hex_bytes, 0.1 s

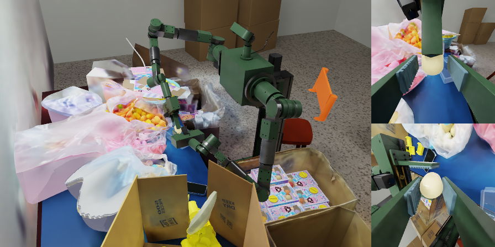R -45 1067 1528, 29 70 -65, -29 71 64, 32. L -37 1082 1510, -41 23 88, 91 2 42, 49. Camera 1286, 0 56 83, 100 0 0

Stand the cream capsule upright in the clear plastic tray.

7FE81D7B57F17FD804C328017E379780A7F8807735
